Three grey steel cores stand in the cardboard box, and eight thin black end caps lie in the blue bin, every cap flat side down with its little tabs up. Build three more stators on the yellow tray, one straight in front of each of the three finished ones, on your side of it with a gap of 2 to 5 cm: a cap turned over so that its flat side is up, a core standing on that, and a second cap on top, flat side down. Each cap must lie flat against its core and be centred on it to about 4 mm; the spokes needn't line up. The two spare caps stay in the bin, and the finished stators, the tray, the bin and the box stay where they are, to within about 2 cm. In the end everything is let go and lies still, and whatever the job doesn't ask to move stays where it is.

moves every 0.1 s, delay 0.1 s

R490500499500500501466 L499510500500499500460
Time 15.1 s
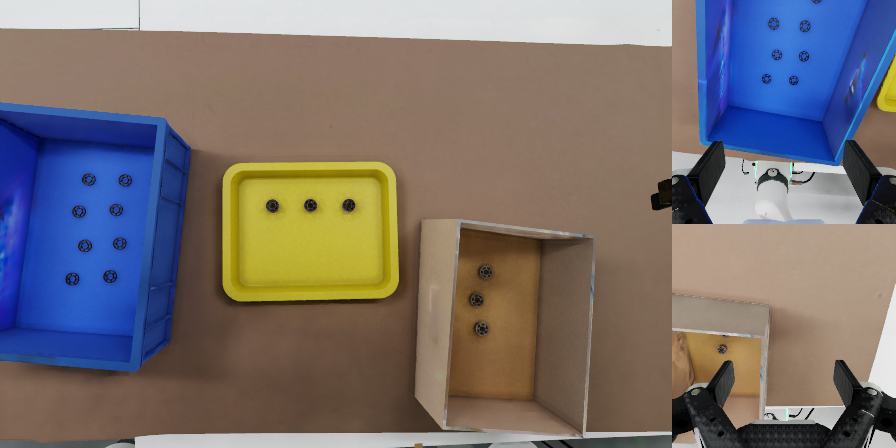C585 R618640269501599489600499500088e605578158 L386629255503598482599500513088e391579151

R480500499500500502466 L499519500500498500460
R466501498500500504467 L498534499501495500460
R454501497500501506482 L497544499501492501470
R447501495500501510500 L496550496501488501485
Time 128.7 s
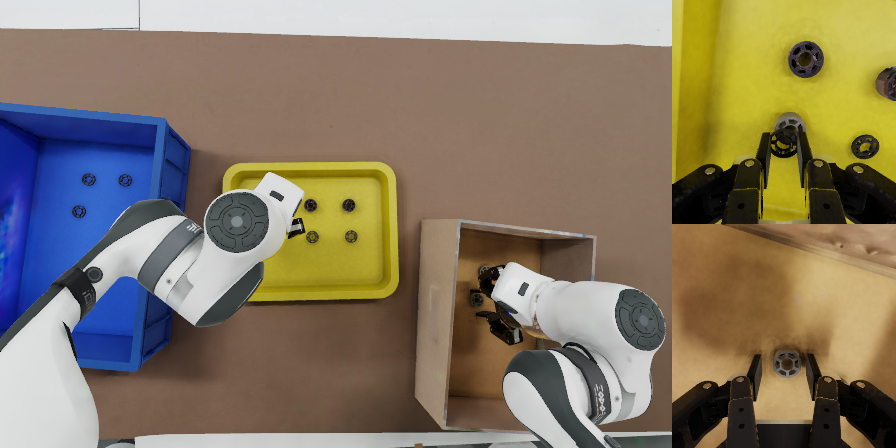C585 R574710230481598496479500598044e610576140 L473707259500600500596500527023e409589173

R500500502 L503502506
R500500502 L504501505
R500500502 L504501505
R500500502 L504501505
R500500502 L504501505
R499500502 L504501505
L504502505
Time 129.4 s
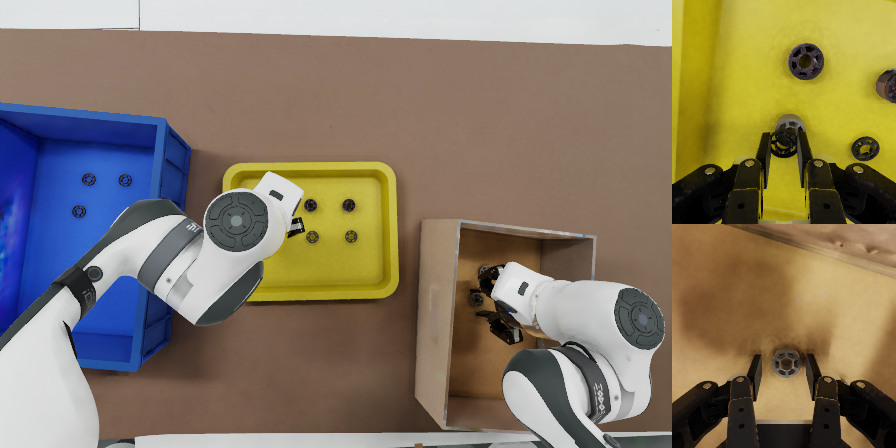C585 R574711230481598496479500598044e610576140 L473707259500600500596500527023e409589173

L503502504
L502501502
hold
hold
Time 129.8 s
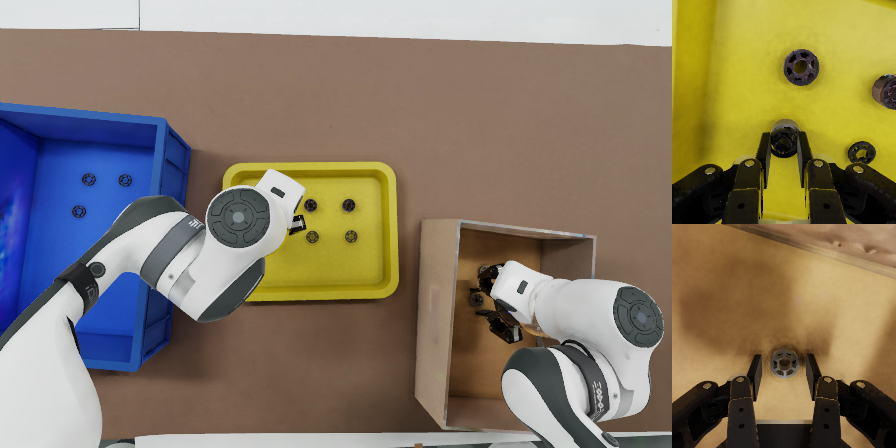C585 R574711230482598496479500598044e610576141 L473708260500600500596500527023e409590174

hold
hold
R500499500500500500460 L501500500500500500517
R500499500500500500460 L500500500500500500517
R500499500500500500460 L500500500500500500517
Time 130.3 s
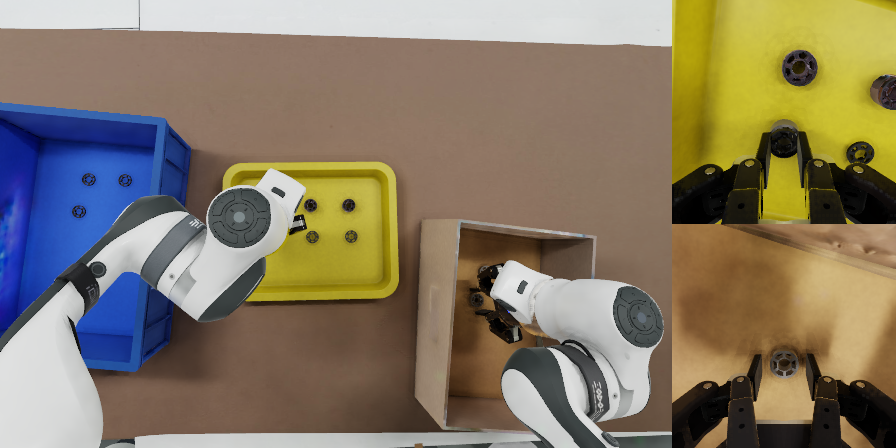C585 R573711230482598496479500598036e610576141 L474708260500600500596500527027e409590174

R500500499500500500473 L500500500500500500509
R500500499500500500475
R500500499500500500475
R500500499500500500475
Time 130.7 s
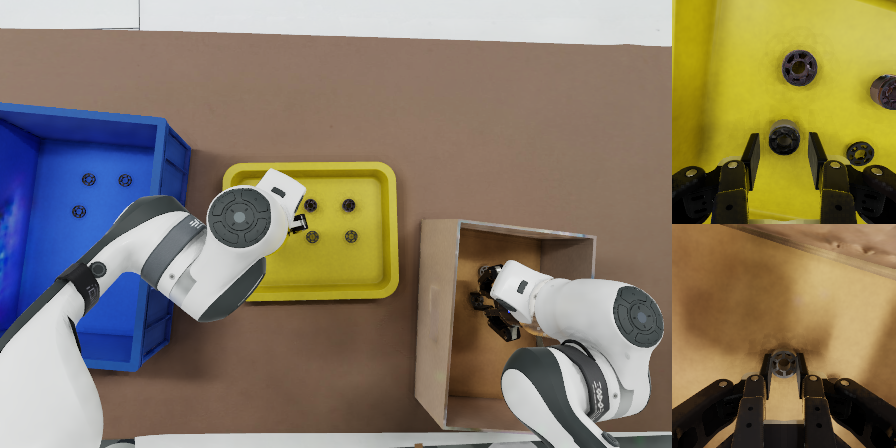C585 R573711231482598496479500598026e610576140 L474708260500600500596500527040e409590174

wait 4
R500490499 L499491500
R500480499 L498481500
R499458499 L486464501
R499437499 L473448500499499500500
R499419498500499499490 L458435498499497500500
R503409497501498498490 L450428496498496499500
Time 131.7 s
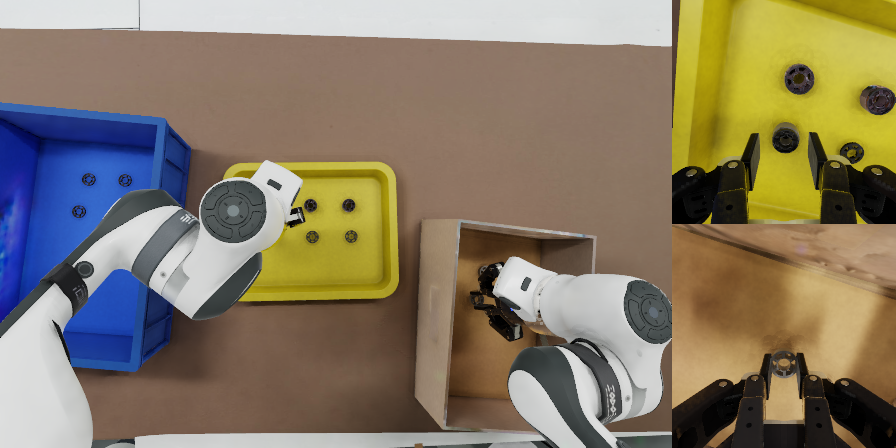C585 R570699232479598494476501597025e613577135 L470698264499600502596500529040e408588170

R505407496502496497490 L447427494497493499500
R507409497502495497490 L447430492497492498500
R500422500501494496490 L450434492497489498500
R493433505501492495490 L453438492497487497500
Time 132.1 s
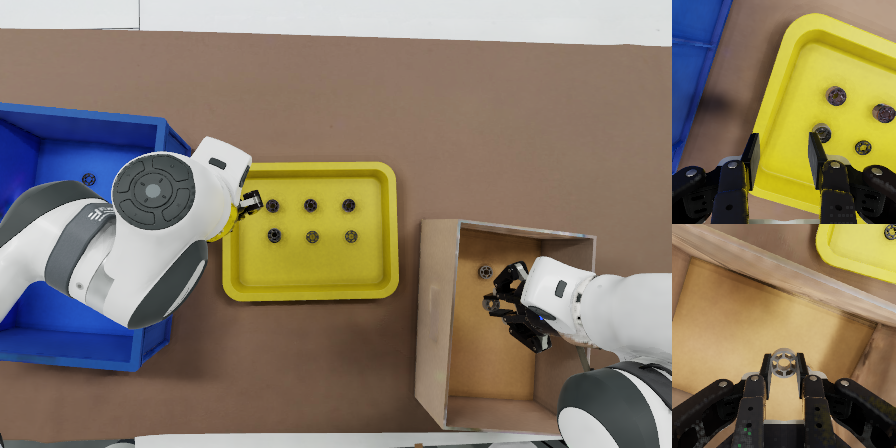C585 R568676232477597494470499595025e618578126 L455680266497600503593502537040e403583161

R482456510501489494490 L456450492497485496500
R473473514501486494490 L459460492497483496500
R468489517500484494490 L460473491497481496500
R465499521499483494490 L460482491497480496500
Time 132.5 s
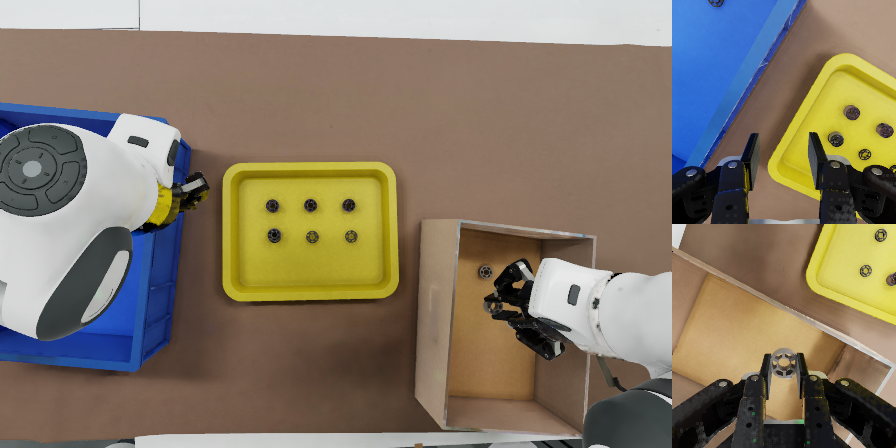C585 R559660234478597493457496590025e617578128 L439664267497600503585501553040e399580154

R463504523498483494490 L459489490497479496500
R462505524498483495490 L458494490497479496500
R460506523498483496490 L457497488497479496500
R460508522498483497490 L457499487498479496500
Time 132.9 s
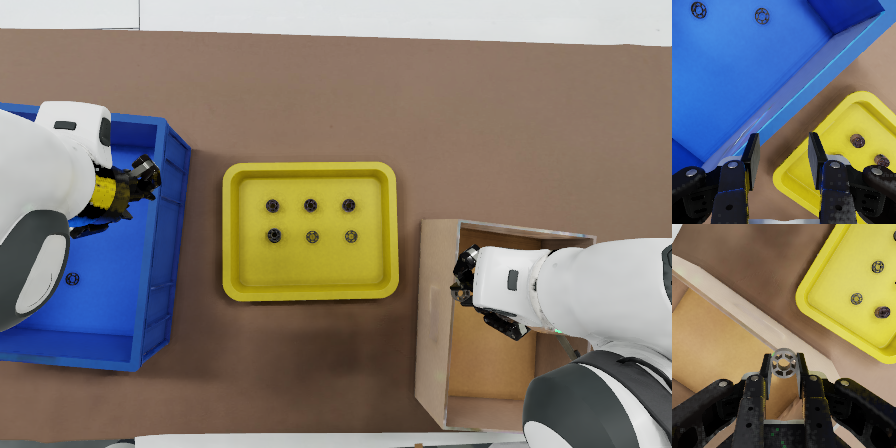C585 R548662238482598491443498582025e611576137 L427661269497600502573501568040e397580152

R462512521498483498490 L457499485498479496500
R463515520498483498490 L458499485498479496500
R465519520499483498490 L458499485498479496500
R465522520499483498490 L458499485499479496500
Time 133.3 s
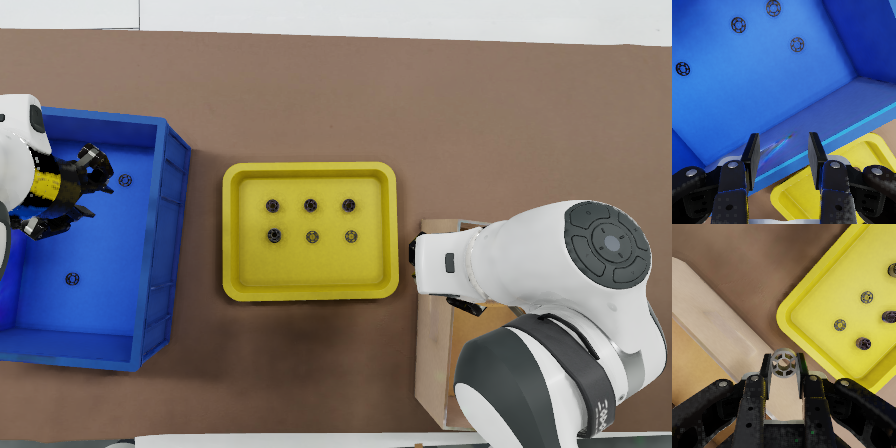C585 R535666243485598487429498570025e601576147 L412661270497600501557501582040e395579151

R465523520499484498490 L459499485499479496500
R465524521500484498490 L459499486499479496500
R464525522500484498490 L460500486499479496500
R464525523500484499490 L460502487499480496500
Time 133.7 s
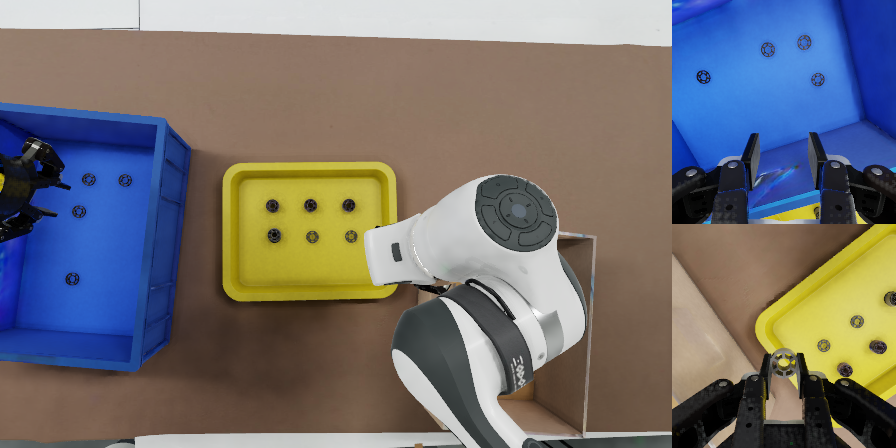C585 R524673246488598484417500556025e591579156 L398661270496600501538500593040e393579150

R463526524501483499490 L462509488499480496500
R463526524501483499490 L465516489499480496500
R463526524501484499490 L474528491500481496500
R462525524501485499490 L482538494500483496500
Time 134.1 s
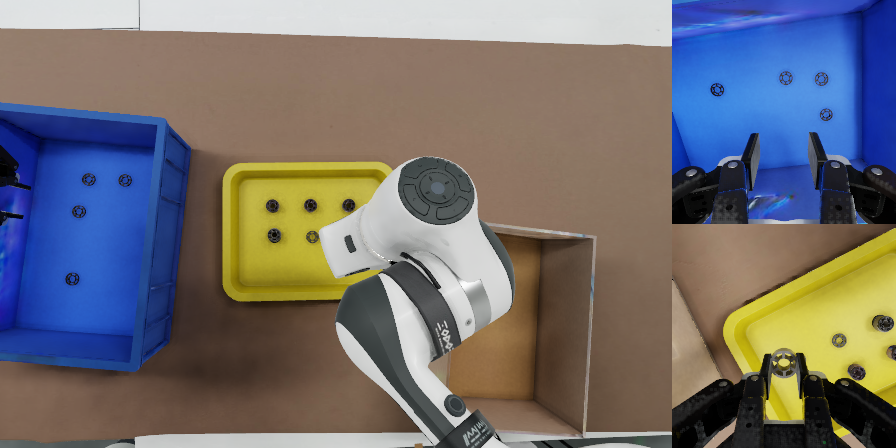C585 R511682251492598482408500538025e580585166 L383664269497600500515501599040e392579151

R463525524500487499490 L491547495500485496500
R464525524500489499490 L497552496500487496500
R469524522500491499490 L500553497500489496500
R474522519500492499490 L501552497500491496500
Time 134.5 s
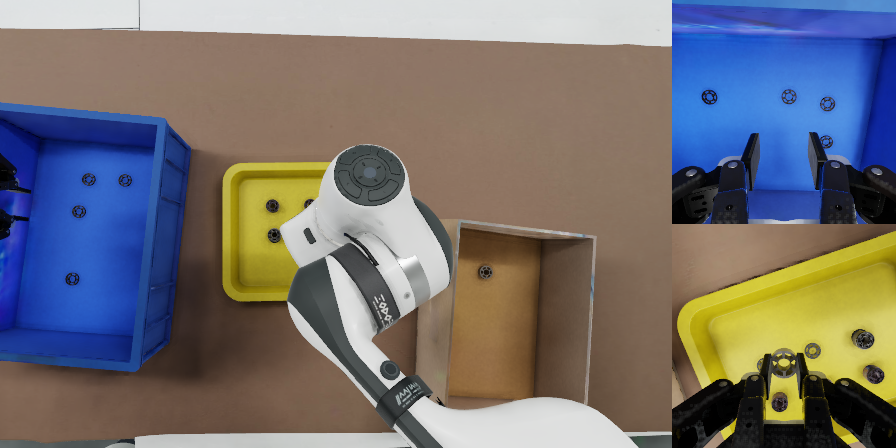C585 R499691255495598482403500526025e572591173 L379677269497600500501500600040e391580154

R481516516500495499490 L501550498500494496500
R486511513500496499490 L501547498500496496500
R493505510 L501533497500498497500
R496502508 L502528497500498497500
